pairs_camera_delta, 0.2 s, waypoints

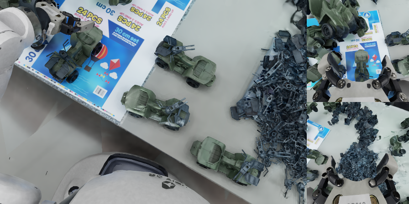R 482 -128 636, 0 -66 75, 100 7 6, 126. L -196 -232 716, 44 -48 76, 81 59 -10, 126. Camera 857, 8 -22 -97

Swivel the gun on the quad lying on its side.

R: position x=-10 y=+6 z=+3 grip=-12 | L: position x=-2 y=+4 z=-1 rotation rx=-0.1 ry=-2.0 rz=+2.4 grip=-12
